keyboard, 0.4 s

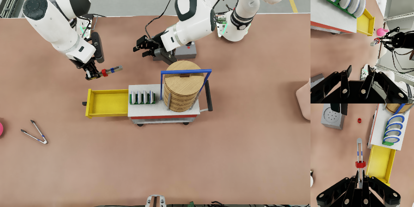R -278 671 394, 12 99 0, 27 -3 -96, 16. L -89 667 509, -81 58 7, -59 -80 -9, 60. Camera 933, -2 94 35, 100 2 0

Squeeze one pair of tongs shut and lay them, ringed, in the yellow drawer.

R> a9 f27 s43 i1 e8 l3 x16 L> d29 f22 w10 i4 q6 l14 x10
